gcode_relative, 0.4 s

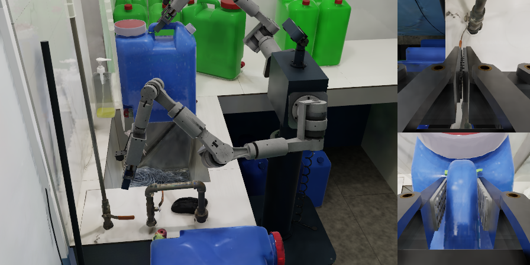R 522 -104 478, 67 4 -75, -1 -100 -5, 27. L 657 506 187, 29 11 -95, 2 -99 -11, 1. Camera 533 1560 1096, -9 -82 -56, -99 11 0

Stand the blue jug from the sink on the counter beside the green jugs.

T1 G91 G1 X-53.7 Y-5.9 Z15.2 A-2.5 B-1.1 C4.4 S0.0
T2 G91 G1 X0.0 Y0.0 Z0.0 A0.0 B0.0 C0.0 S1.4
